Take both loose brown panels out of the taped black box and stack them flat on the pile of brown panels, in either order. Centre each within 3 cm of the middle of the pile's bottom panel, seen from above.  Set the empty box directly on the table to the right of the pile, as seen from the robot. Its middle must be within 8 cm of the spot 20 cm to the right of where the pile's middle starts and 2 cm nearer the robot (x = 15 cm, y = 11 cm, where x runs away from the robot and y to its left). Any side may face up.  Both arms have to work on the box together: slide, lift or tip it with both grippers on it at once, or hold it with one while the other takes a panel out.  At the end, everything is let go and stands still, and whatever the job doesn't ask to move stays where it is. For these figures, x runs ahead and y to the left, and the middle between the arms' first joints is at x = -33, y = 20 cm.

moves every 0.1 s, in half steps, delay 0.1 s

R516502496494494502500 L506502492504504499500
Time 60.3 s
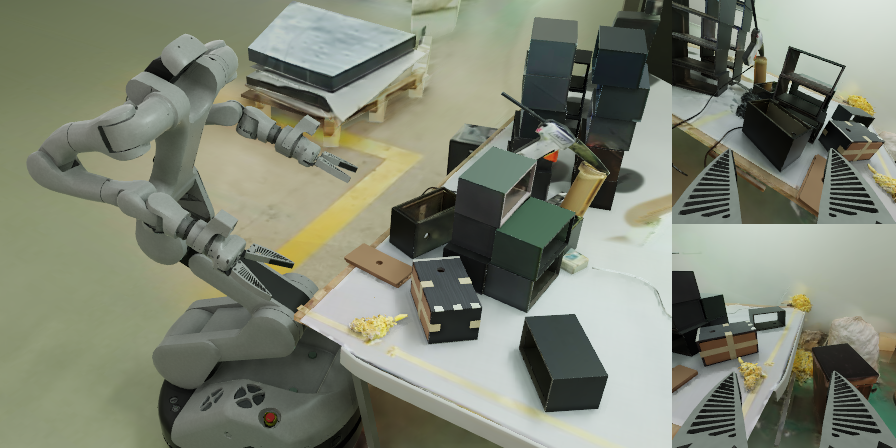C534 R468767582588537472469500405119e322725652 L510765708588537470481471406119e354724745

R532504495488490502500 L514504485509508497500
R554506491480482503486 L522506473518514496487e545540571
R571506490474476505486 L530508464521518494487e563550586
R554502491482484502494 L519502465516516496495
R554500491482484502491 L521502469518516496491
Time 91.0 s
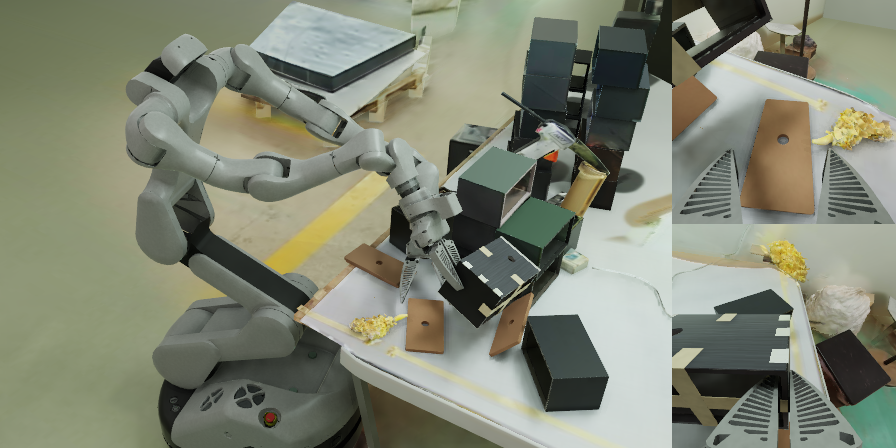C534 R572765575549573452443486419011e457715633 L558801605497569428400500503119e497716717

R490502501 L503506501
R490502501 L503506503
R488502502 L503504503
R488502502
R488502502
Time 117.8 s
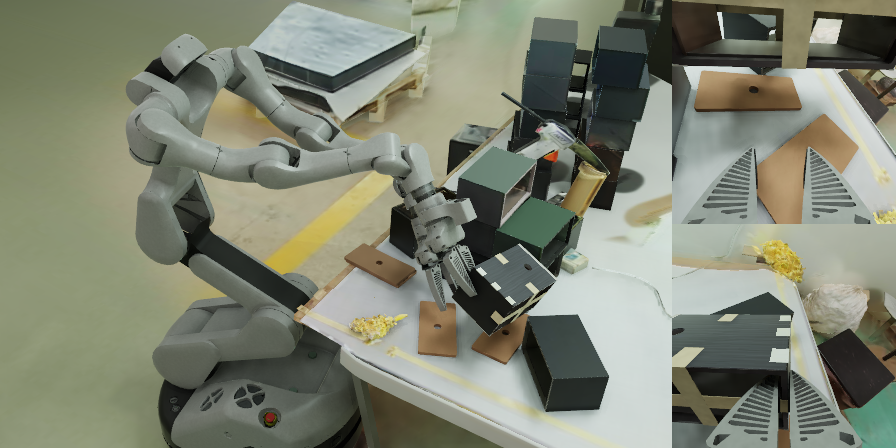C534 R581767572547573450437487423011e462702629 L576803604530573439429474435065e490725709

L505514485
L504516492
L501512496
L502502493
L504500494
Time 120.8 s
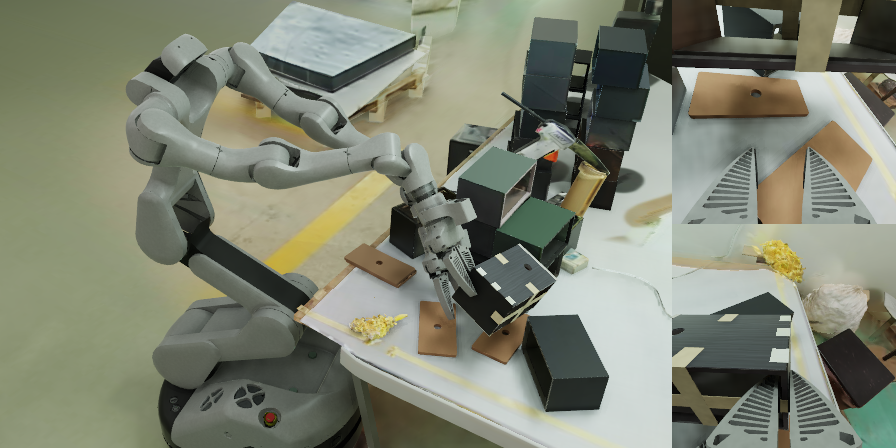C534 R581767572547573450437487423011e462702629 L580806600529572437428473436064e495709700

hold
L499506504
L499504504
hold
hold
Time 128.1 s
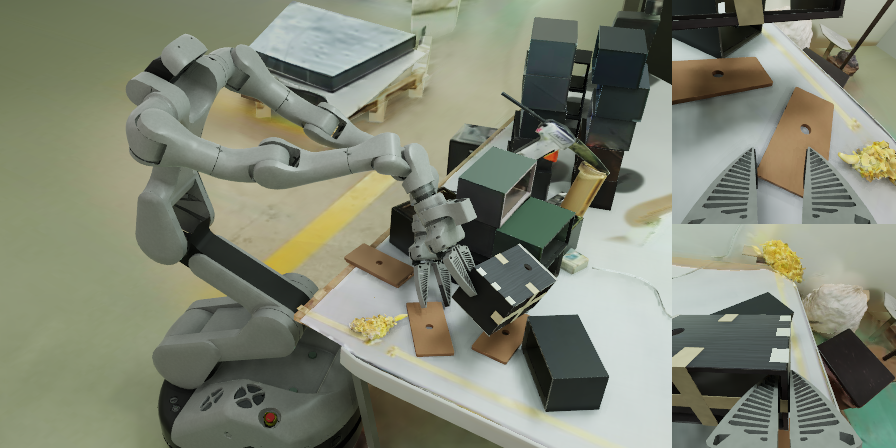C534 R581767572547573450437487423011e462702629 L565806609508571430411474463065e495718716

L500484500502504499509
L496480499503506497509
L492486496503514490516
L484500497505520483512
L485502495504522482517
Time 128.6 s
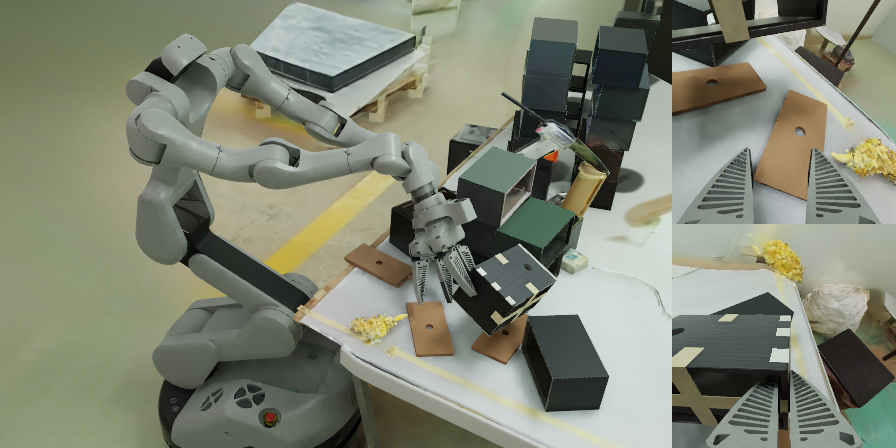C534 R581767572547573450437487423011e462702629 L564802608506572431406481471082e496717717

L481504494505524483512
L481506494505524483517
L485500493502524482512
L487502494503520484513
L490506495502516487509
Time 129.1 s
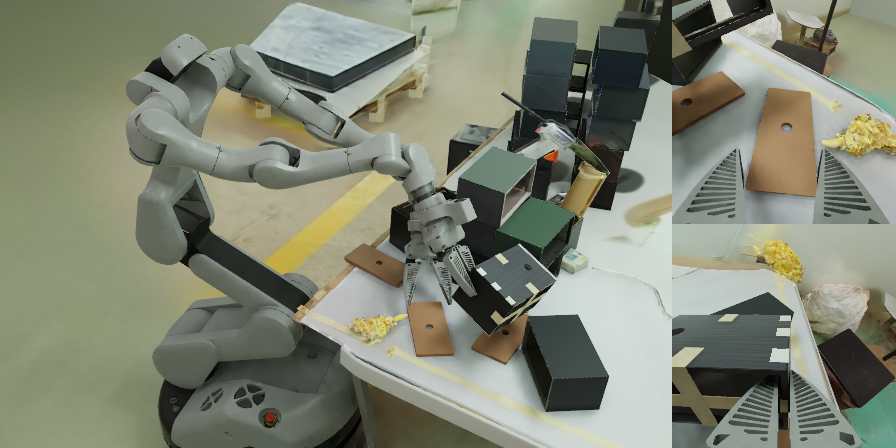C534 R581767572547573450437487423011e462702629 L560804606504574433401496490106e496718718

L492504494501510491505
L495508498
L497514499
L497516499
L497514497
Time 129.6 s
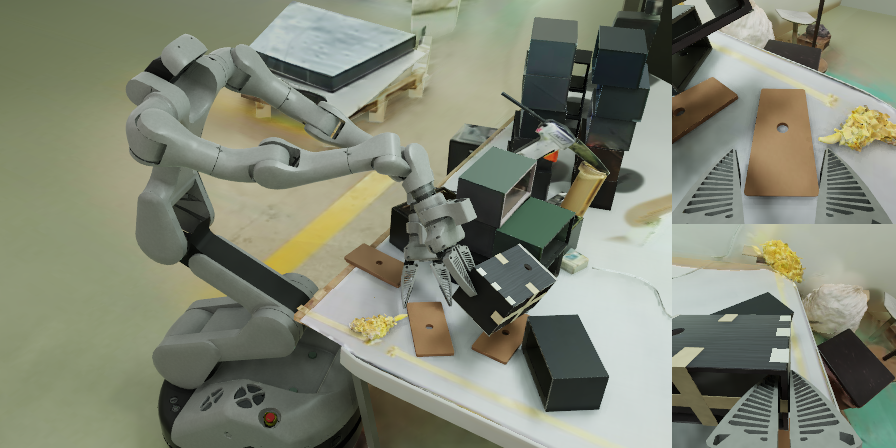C534 R581767572547573450437487423011e462702629 L559805605504574432400500495110e496718718

L497510497
L497508499
L497504499
L500504500
L500504500
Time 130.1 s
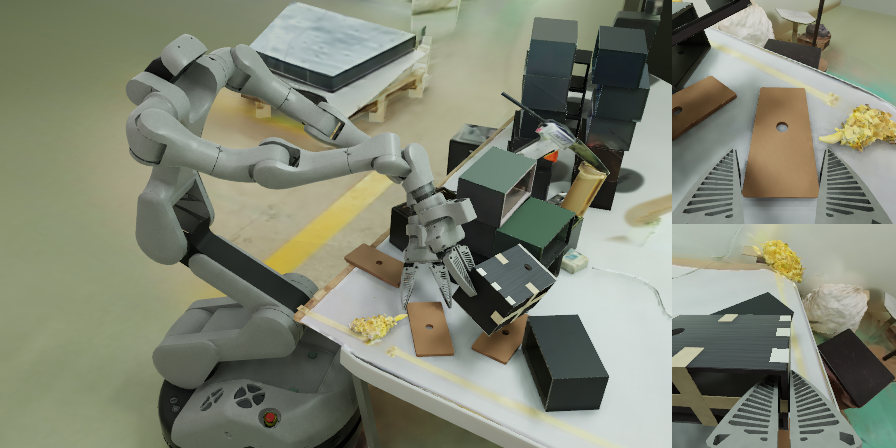C534 R581767572547573450437487423011e462702629 L559806605503574432400500495110e496718717

hold
hold
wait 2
L499506498
L497512499503502501500
L497512499
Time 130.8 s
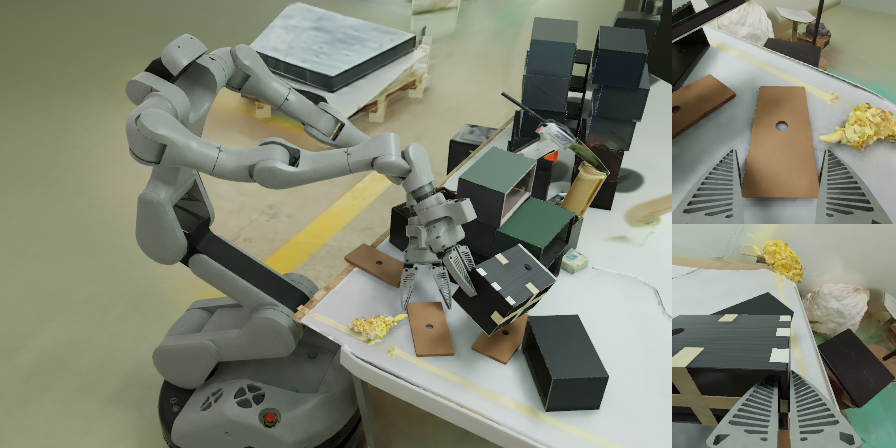C534 R581767572547573450437487423011e462702629 L558808605503574433400500495110e496718716

L499506498
L499506498
L498506501
hold
L498502501
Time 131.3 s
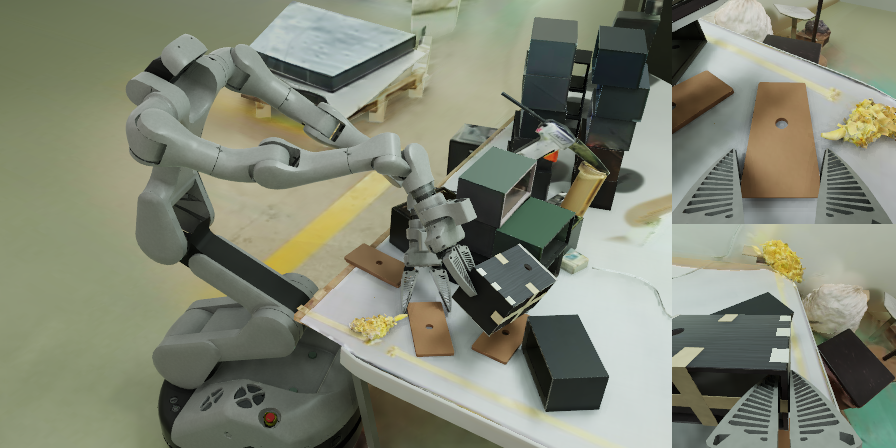C534 R581767572547573450437487423011e462702629 L559809604503575433400500495110e496717714

L498502501500500500460
L498502501500500500460
L498502501500500500460
L501502502500500500460
L501502502500500500460
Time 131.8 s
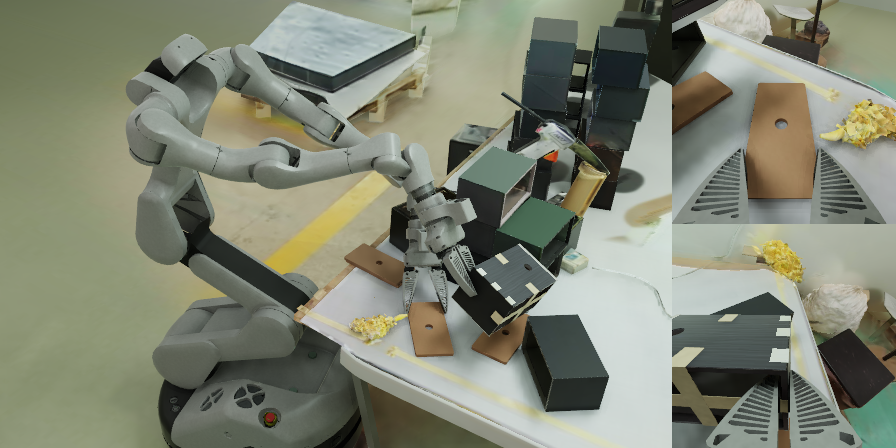C534 R581767572547573450437487423011e462702629 L558809604503574433400500496092e496717714

L501500502
L501496502
L503492508
L504488511
L505488513
L504490511
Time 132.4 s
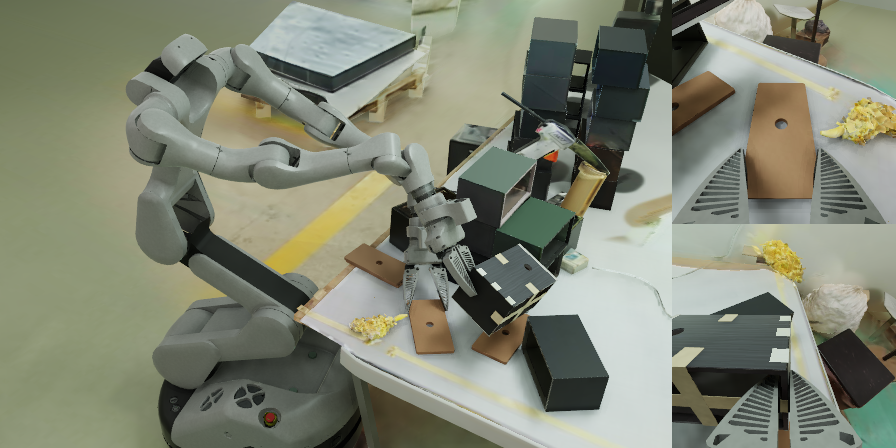C534 R581767572547573450437487423011e462702629 L559807606503575434400500496092e496718716

L503490508
L503490508
L503490508
L501492504
L497494499
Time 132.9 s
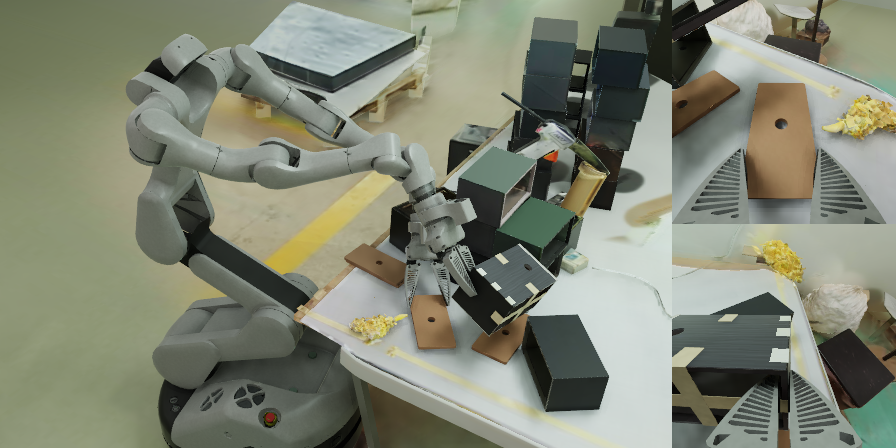C534 R581767572547573450437487423011e462702629 L560806609503575434400500496092e496717718

L497496497
L499496496
L499496496
L498494494
L498494494
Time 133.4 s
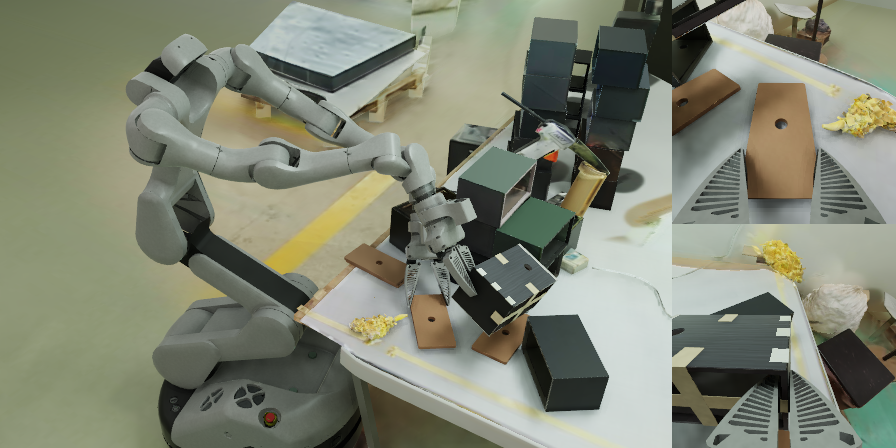C534 R581767572547573450437487423011e462702629 L560806609503575434400500496092e496718718

L499496496
L499496498
hold
hold
hold
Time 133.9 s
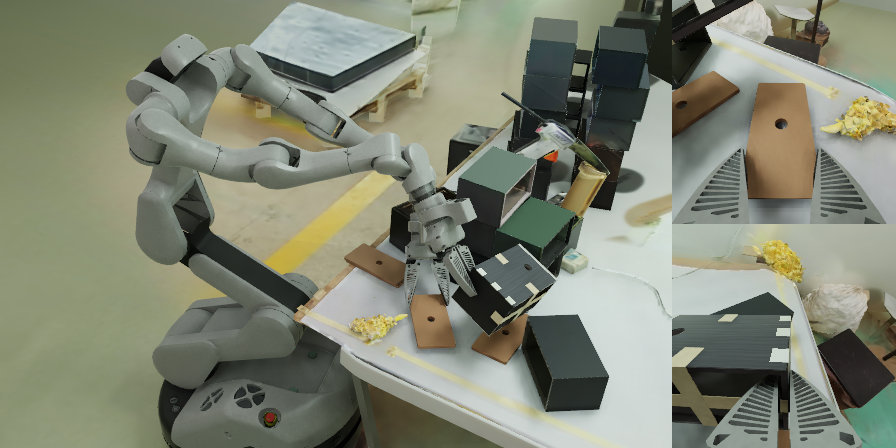C534 R581767572547573450437487423011e460706629 L560806609503575433400500496092e496718721

hold
R479510495501500497490 L501486510500496500490
R455520488502500495490 L503470520
R435542485505500496490 L498468537500490500490
R430552483 L493466547500486500490
R444544486504498501490 L490482544503490501490
R453538476506500500490 L476500551503484501490
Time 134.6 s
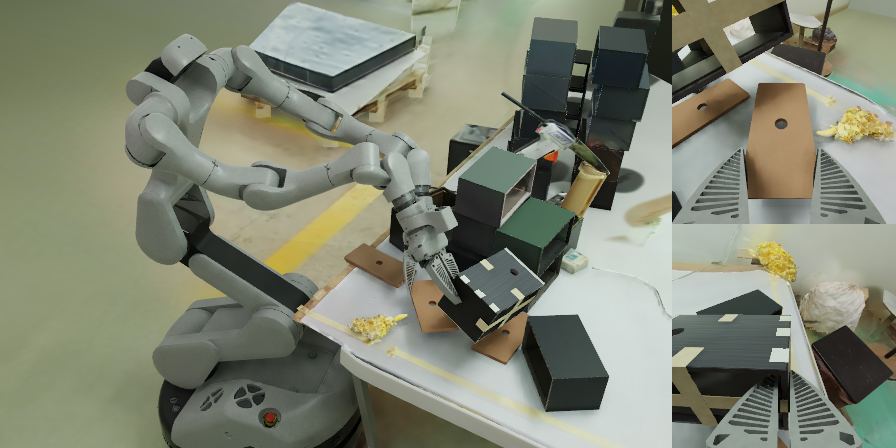C534 R569771567550571451437491423011e454722631 L559796615507574433401500489092e493722732

R456534467 L463504558503476501490
R457532464504500499490 L450518562505478502490
R461532463504502501490 L446520562503478503490
R464530458504502501490 L446518564503478501490
R468526458506502500490 L443524561503478503490
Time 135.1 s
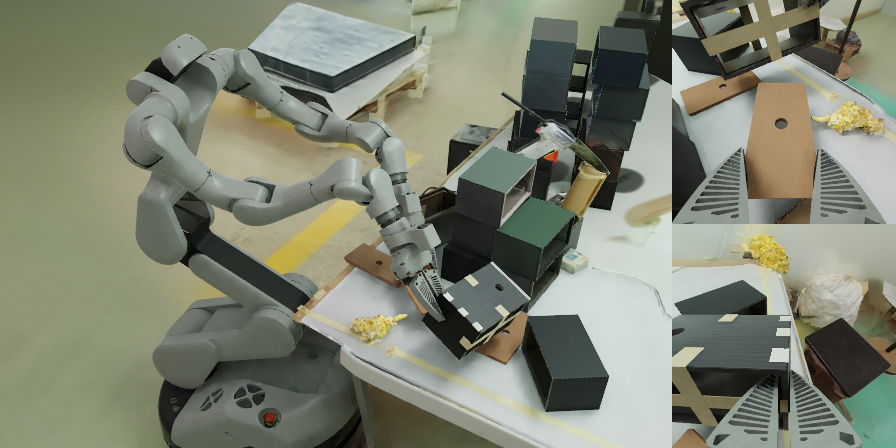C534 R560776558550572453435495424011e450730628 L551794629522573436405501468092e482733746

R476524458 L442522559501478504490
R483524457505502502490 L440520558501478502490
R488522460 L439520554501478504490
R500516464504502501490 L438520552501478504490
R515508465504502501490 L439516554501476504490
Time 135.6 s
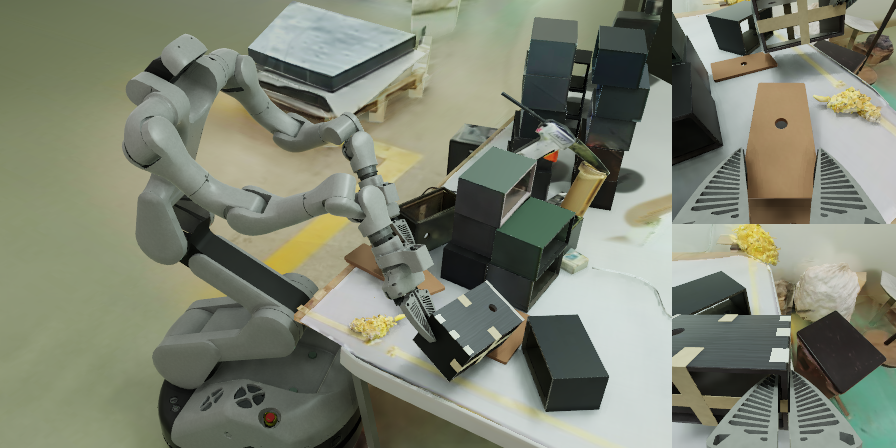C534 R556782547548575455434497425011e449732621 L540795642534573441414500449092e466745755

R519504465 L449514559503478501490
R522498471504500499490 L456512573504474499490e442504553
R520500474 L448516569504474501490
R521498476502502499490 L453514559503478501490
R514496486 L449516554501478502490
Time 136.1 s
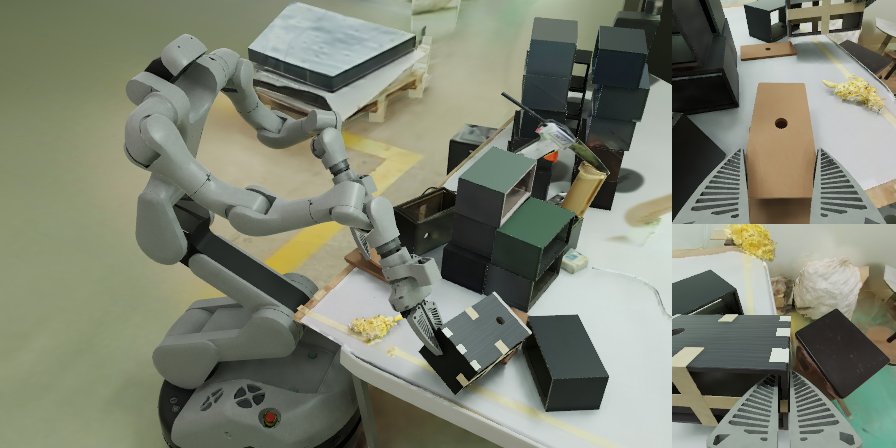C534 R560785541547577456433498425011e452728615 L529795657546573450426500432092e451748765

R509492495 L444520558501476502490
R505494496 L453520540501484504490e444502527
R503496497 L470530517499494504490e484478538
R504496499 L494538513
R502496499 L498536511
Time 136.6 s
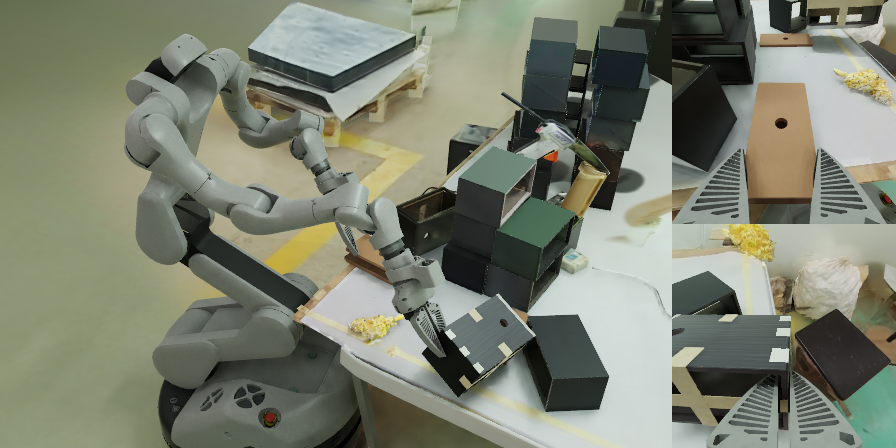C534 R561784540547577456433498426011e453726614 L521800665551574455435499424092e440749770

L498524507
L499512504502498499514e517478517
L499506504502498499509e516480515
L507502508502498499508
L503502503
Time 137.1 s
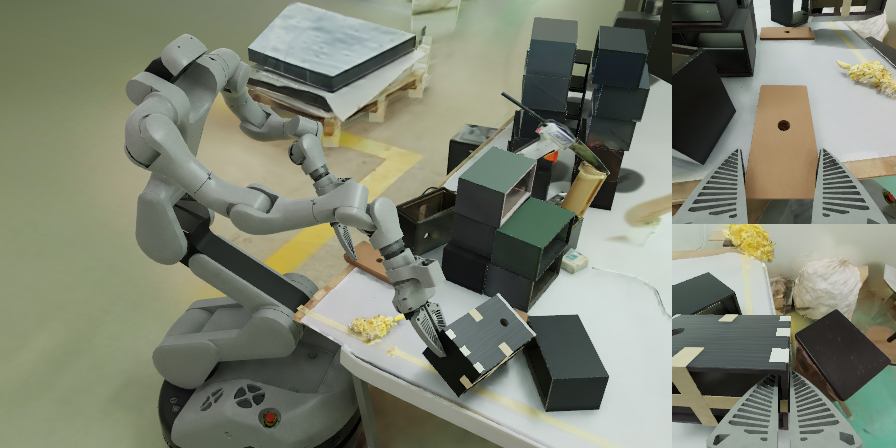C534 R561784540547576456433499426011e453726614 L521803665551574456435499424099e441746773

L501502504
L501504502
L501502502500500500515
L501502502500500500515
L501502502500500500509
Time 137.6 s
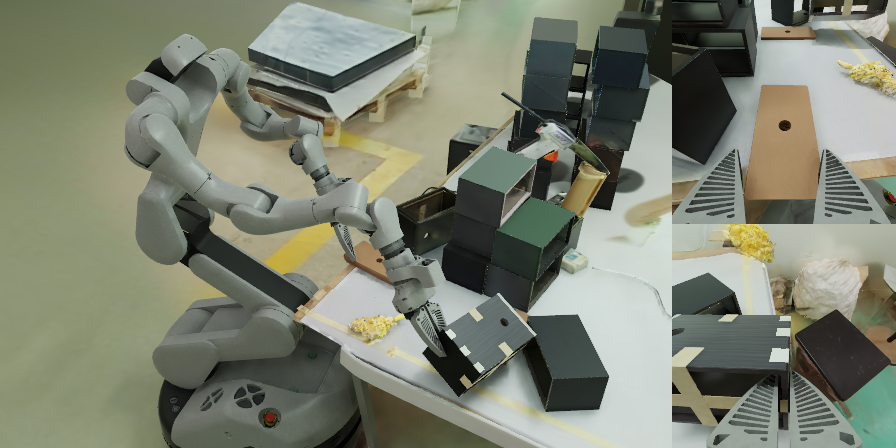C534 R561784540547576456433499426011e453726614 L521803665551574456435499424112e442746773

hold
hold
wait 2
L500478500
L500458500
L515458476493506492496e521474518
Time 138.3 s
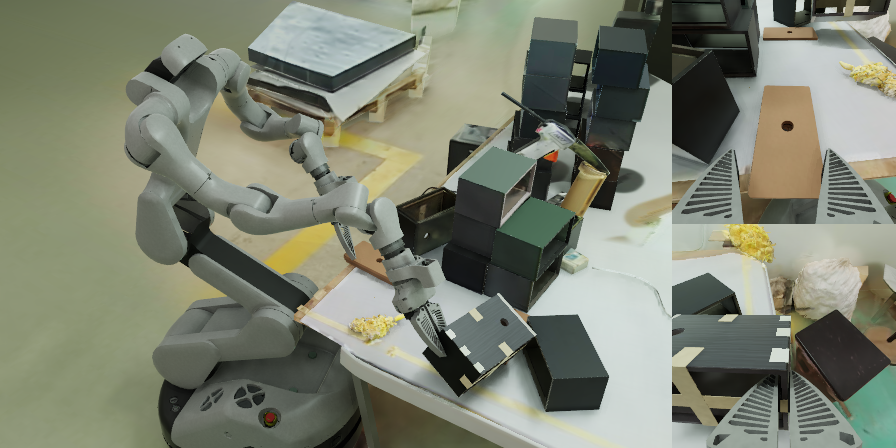C534 R561784540547576456433499426011e453726614 L521800666551574457436499423114e442744774

L528470460486510484500e525456536
L526482478491508486500
Re499502490 L515498482493506492494
Re499502490 L517502477493506492494
R498502494 L518502479493506492500
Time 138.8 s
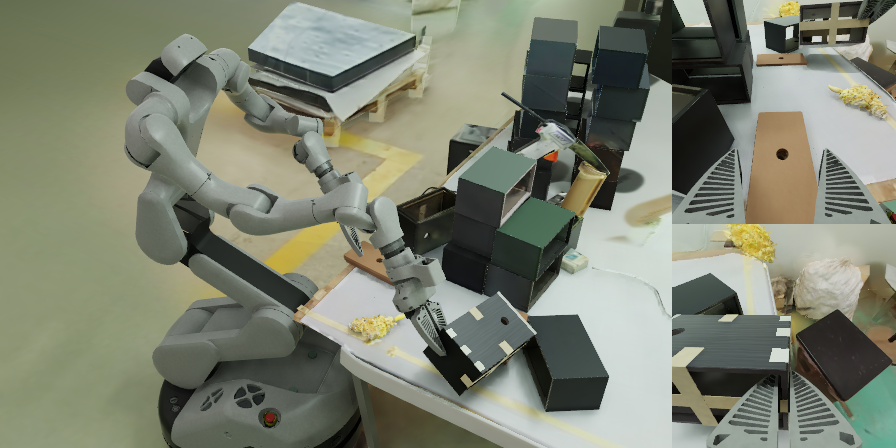C534 R561783540547576456433499426011e453726614 L527795659555564447431499428103e445739778

R499504498 L515500484493506492500
L510502488494504496500
L505504490497504497500
L507500491497502497500
L507498491496502495500
